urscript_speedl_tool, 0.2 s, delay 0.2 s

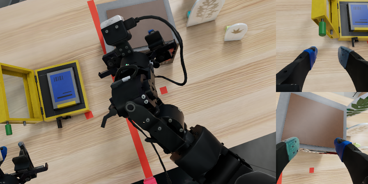R 0 609 253, 3 64 77, 88 -38 28, 54. L -279 679 25, -19 65 74, 97 -1 25, 34. Camera 817, 0 98 22, 100 0 0

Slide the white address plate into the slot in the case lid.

speedl(in_tool([0.043, -0.045, 0.027, 0.19, -0.15, 0.29]), a=5) # right
rq_move(94) # right
speedl(in_tool([0.000, 0.000, 0.000, 0.00, 0.00, 0.00]), a=5) # left
rq_move(160) # left
